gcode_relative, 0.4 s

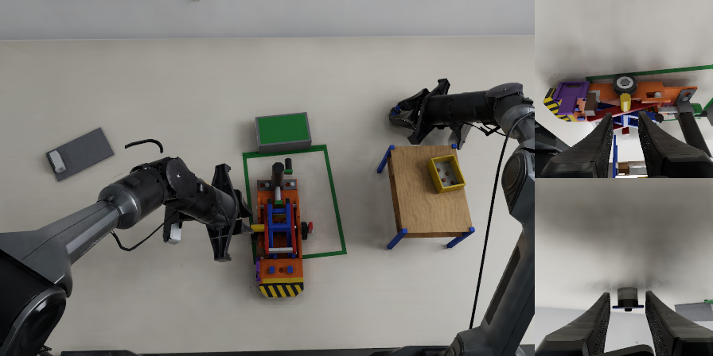R 517 -297 19, 37 60 -71, -84 53 0, 37. L 256 37 86, 1 -49 -87, 100 1 1, 27. Camera 3 3 850, 41 -1 -91, -2 -100 0

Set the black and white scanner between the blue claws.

T1 G91 G1 X0.6 Y0.1 Z0.3 A-0.1 B0.2 C-0.2 S0.0
